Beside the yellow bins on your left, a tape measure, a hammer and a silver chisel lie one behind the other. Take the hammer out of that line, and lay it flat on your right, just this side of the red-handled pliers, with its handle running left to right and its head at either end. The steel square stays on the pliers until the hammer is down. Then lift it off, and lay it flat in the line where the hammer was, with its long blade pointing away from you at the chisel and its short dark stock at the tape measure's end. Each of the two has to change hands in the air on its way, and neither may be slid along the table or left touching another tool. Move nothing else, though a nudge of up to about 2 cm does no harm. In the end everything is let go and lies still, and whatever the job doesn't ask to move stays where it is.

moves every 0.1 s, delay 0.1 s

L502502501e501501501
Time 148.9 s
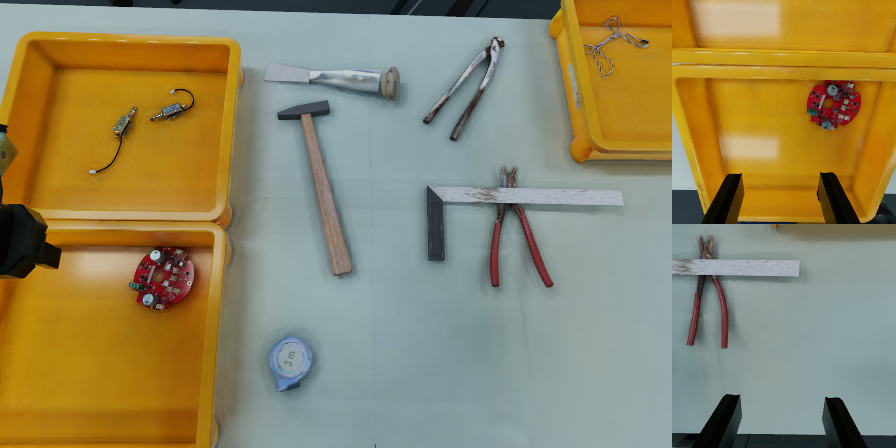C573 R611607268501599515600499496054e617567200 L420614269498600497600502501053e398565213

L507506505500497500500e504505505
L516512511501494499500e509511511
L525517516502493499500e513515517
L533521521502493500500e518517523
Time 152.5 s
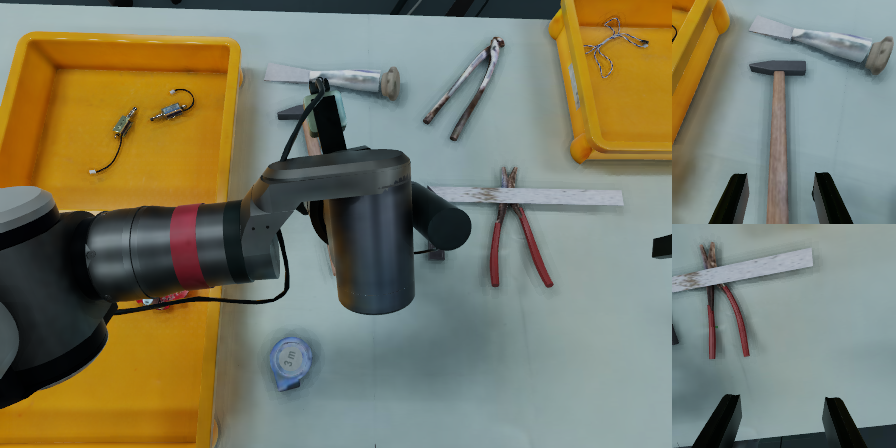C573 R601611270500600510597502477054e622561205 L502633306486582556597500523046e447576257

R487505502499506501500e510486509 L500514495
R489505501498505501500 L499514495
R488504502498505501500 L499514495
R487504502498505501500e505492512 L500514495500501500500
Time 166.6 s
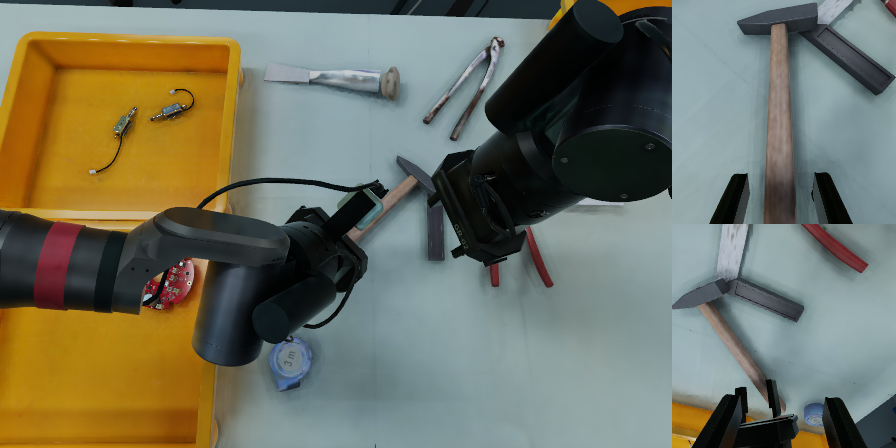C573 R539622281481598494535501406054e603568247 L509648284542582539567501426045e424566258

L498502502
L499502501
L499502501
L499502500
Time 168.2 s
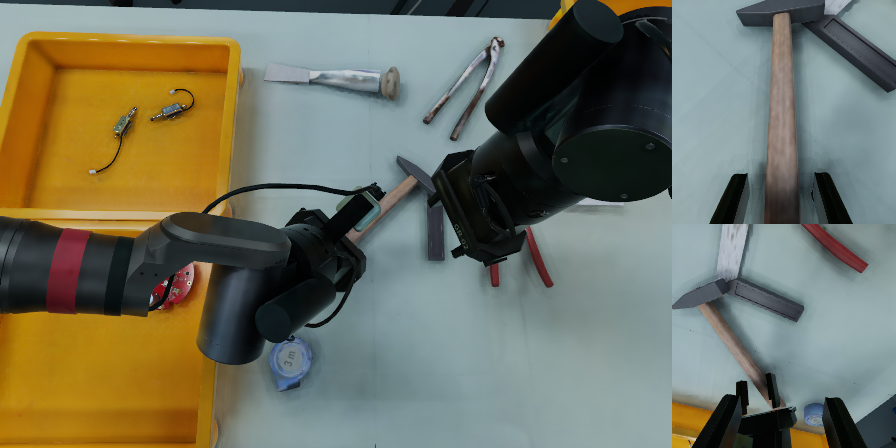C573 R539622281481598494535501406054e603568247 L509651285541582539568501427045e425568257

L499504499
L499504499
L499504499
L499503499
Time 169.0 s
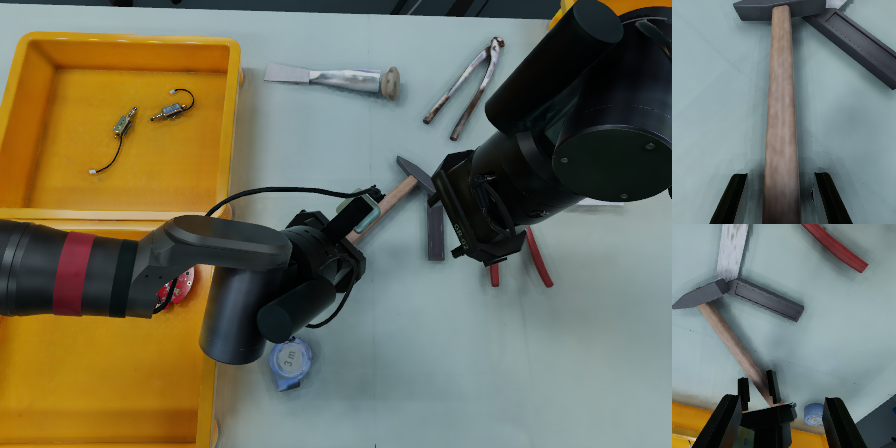C573 R539622281481598494535501406054e603568247 L509653285541582539568501427045e426569257

L499504499
L499504499
L500500500500500500500
L500500500
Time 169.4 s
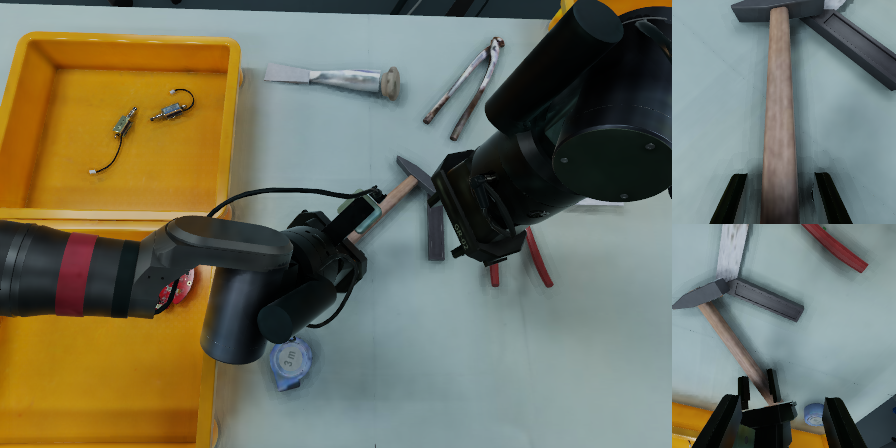C573 R539622281481598494535501406054e603568247 L510653285542582539568501426045e426569257

hold
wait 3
L499501500500500500460
L499500500500500500460
L499500500500500500469
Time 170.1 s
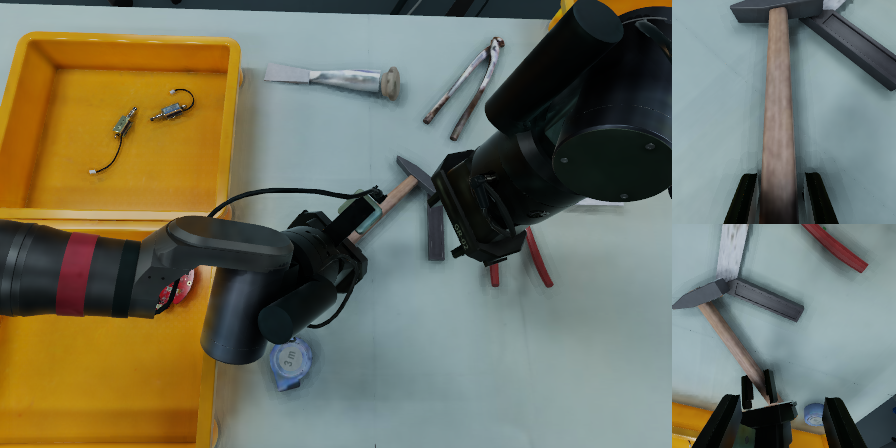C573 R539622281481598494535501406054e603568247 L510653285542582539567501426029e426569257

L500500500500500500475
L500500500500500500474
L500500500500500500474
L500497500
L500493500
L501486500
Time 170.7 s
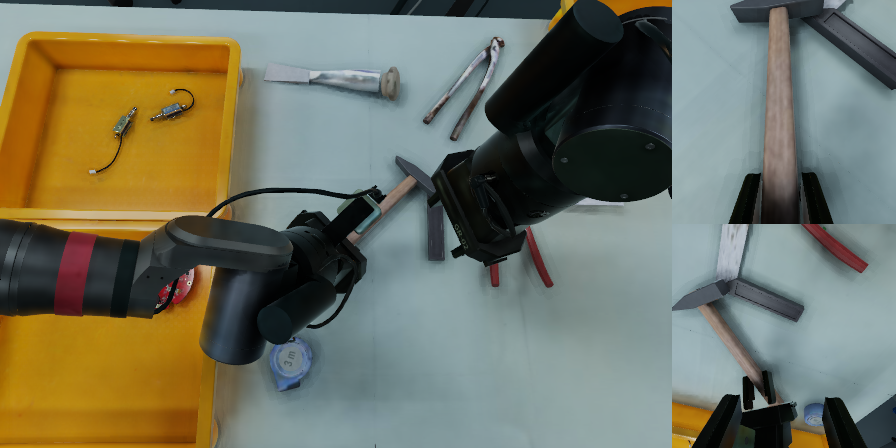C573 R539622281481598494535501406054e603568247 L509653284541582539568501426026e426568257

L503481500
L506479496502505500490
L510478492504509501490
L512481487505513502490
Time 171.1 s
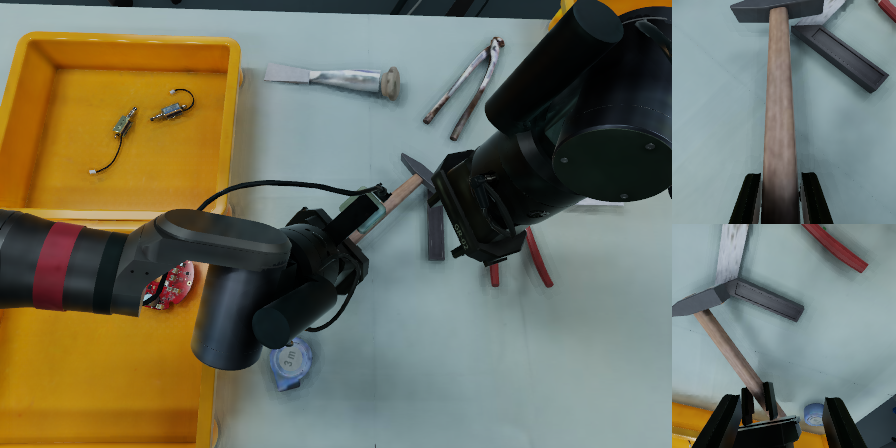C573 R539622281481598494535501406054e603568247 L510646283542582538564503424026e425565259

L514484484505515502490
L514484483506515502490
L515484483506516502490
L515480488504513502490
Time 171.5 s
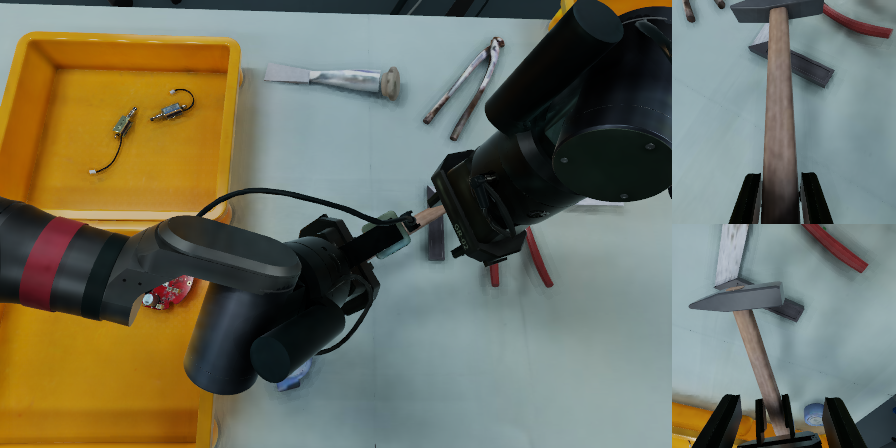C573 R539622281481598494535501406054e603568247 L515640276547581535547511412026e426562262

L512476495503509501490
L510479499503506500490
L506485501502503500490
L504491501
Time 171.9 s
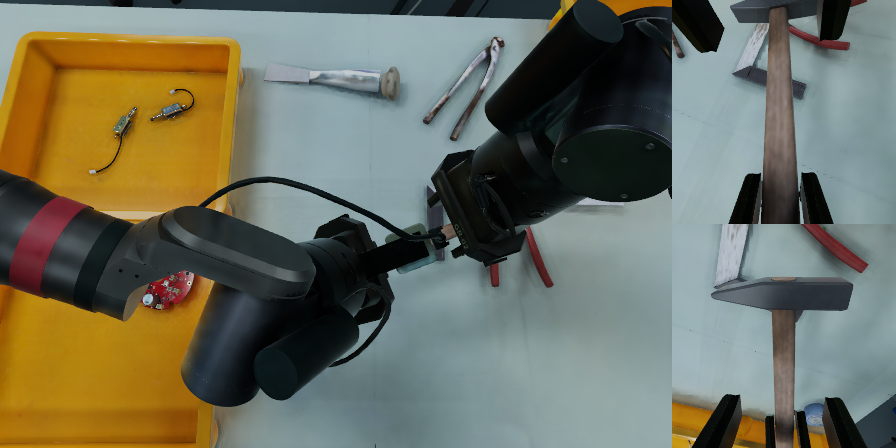C573 R539622281481598494535501406054e603568247 L519633273549581532536515408026e428558266

L503495501
L502497501
L502497501
L502497501
L502498502
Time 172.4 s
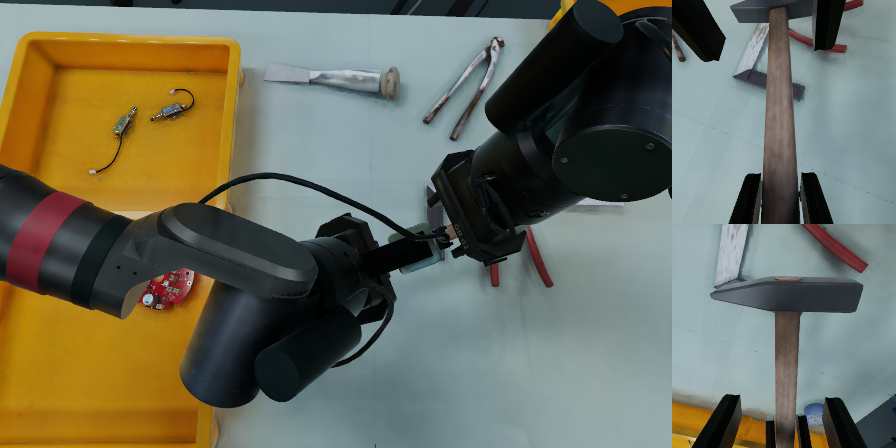C573 R539622281481598494535501406054e603568247 L519632273549581532535516408026e428557267

L501499501
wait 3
R499503500500500500491
R498507499499500500491
R497511498498499501495
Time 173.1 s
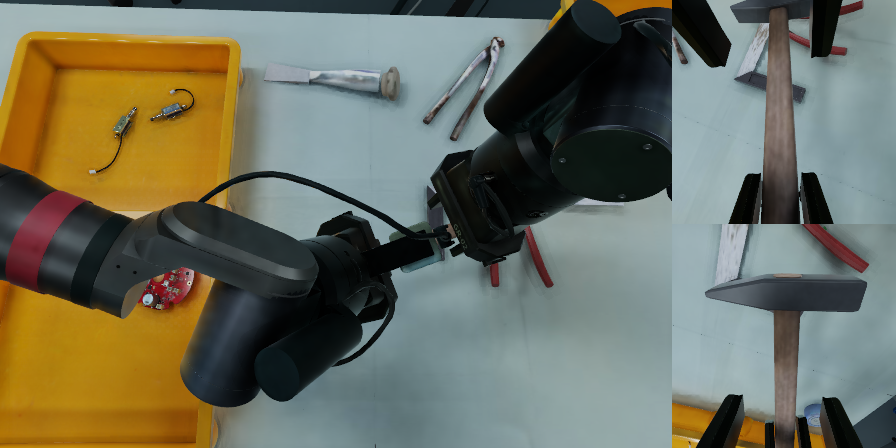C573 R539622281481598493535500406048e603568248 L519631274549581533535516408026e428557267

R497512498e502496503
R498513497498500500500e502495504
R500513498
R498511498498500500500
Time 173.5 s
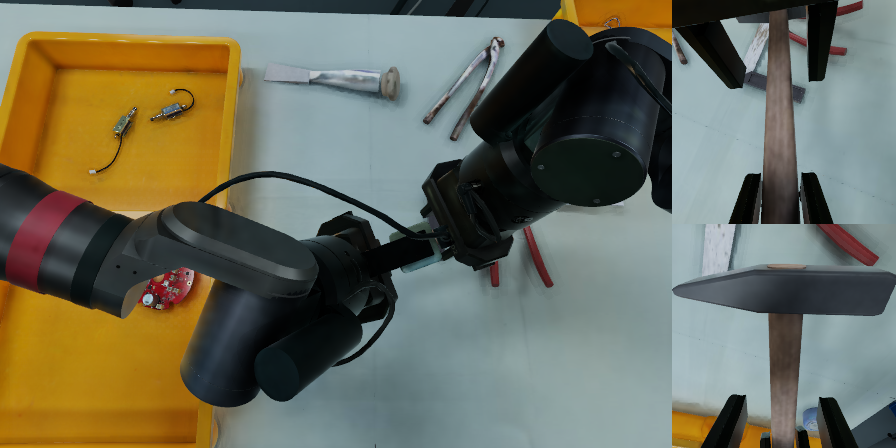C573 R537627280480598491535498406046e603567248 L519631274549581533535516408026e428557267

R497509498
R499505499499500501460
R500502499500499501460
R500501499500500500469
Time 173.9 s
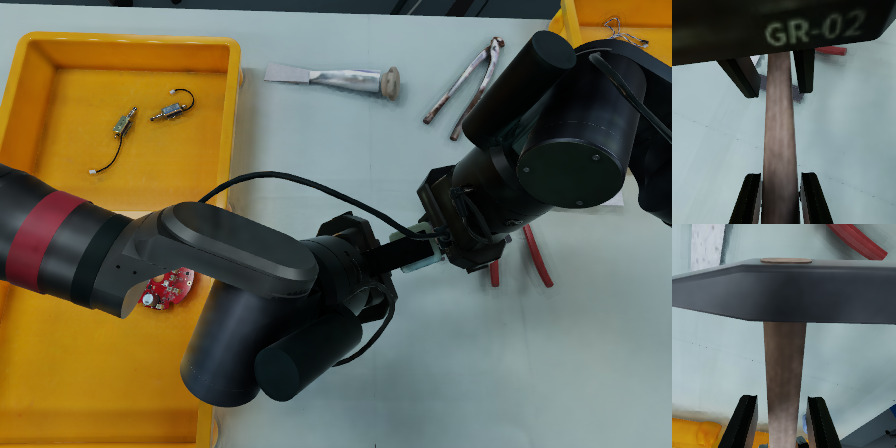C573 R537630280480597489536497407026e602568248 L519631274549581533535516408026e428557267

R501500500500500500480
R501500500500500500480
R501500500500500500480
L500500500500500500518
L500500501500500500518
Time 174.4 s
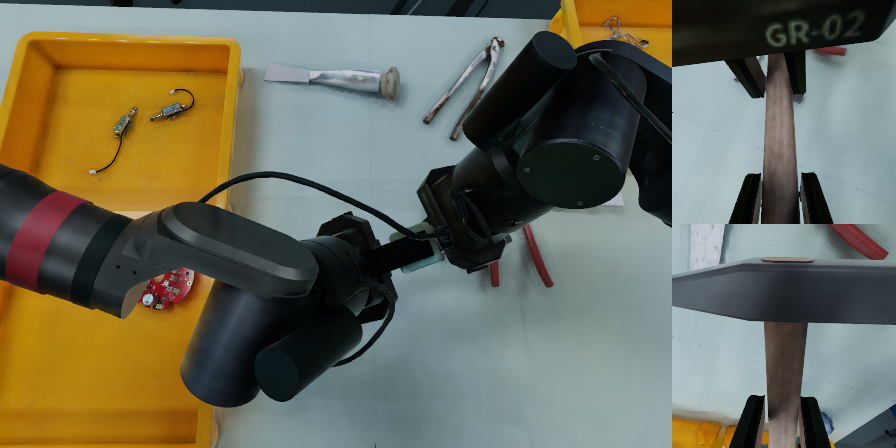C573 R537630279480597489536497407021e602568248 L519631274549581533535516408027e428557267

L500500500500500500514
hold
hold
hold
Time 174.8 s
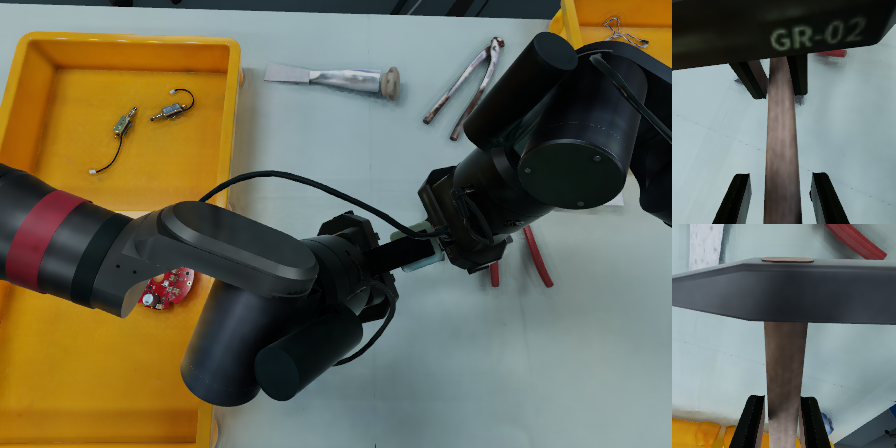C573 R537630279480597489536497407021e602568248 L520631274550580533535516408042e428557267

hold
R501496501 L498495499
R503493501 L497488499
R507485503 L495474498
R510479505 L493463498500499500500
R511478506 L494461498500494500511
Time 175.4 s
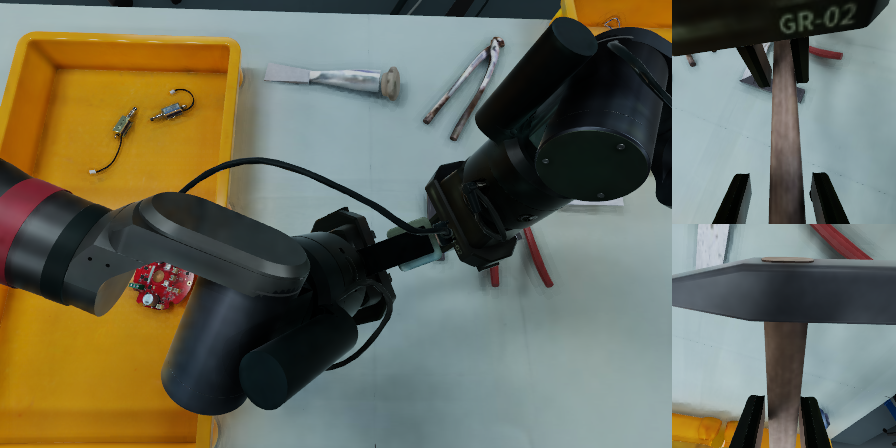C573 R539626280480597489536497407021e604566248 L517624273549581533535516408042e426553268

R510480505e511482507 L495462498501489499511
R507486504e509483507 L498473498500492499506
R504491503 L500484498500495499500
R501496500 L501492499
